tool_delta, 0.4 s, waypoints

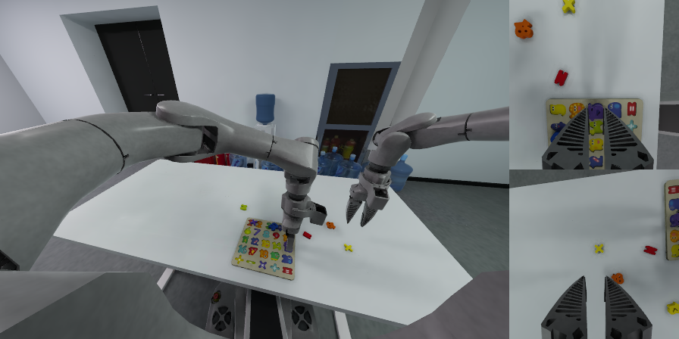R 399 495 437, 0 100 0, -94 0 34, 41. L 128 549 375, 0 100 0, -24 0 -97, 30. Base. Camera 581, 0 50 87, 100 1 0

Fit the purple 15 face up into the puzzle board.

R501500500500501500501 L499500505500500500495 B500500499
